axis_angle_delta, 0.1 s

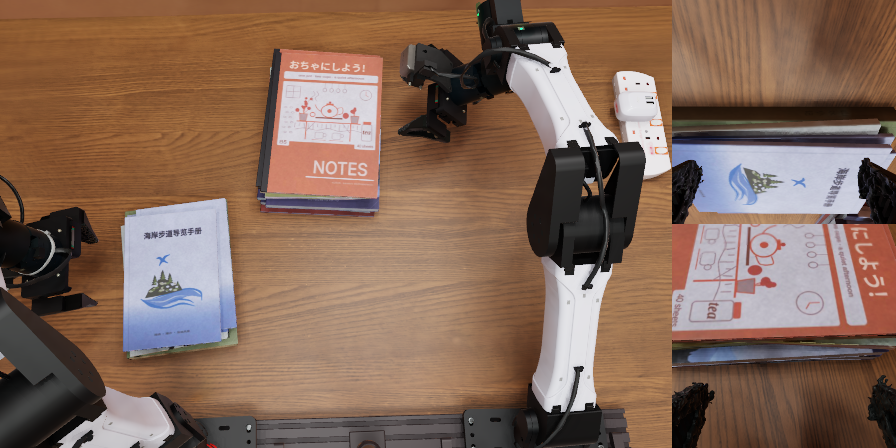R 505 -97 94, 12 72 -68, 99 -12 4, 89. L 241 386 101, 2 -24 -97, 99 10 0, 89. Camera 32 35 897, 32 -1 -95, -3 -100 0

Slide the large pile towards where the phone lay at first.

right position: -0.6 0.3 -5.0; rotation: 0.80 0.57 0.20 2.7; gripper: 9.0
left position: 0.0 0.0 0.0; rotation: -0.77 0.60 -0.20 0.1; gripper: 9.0
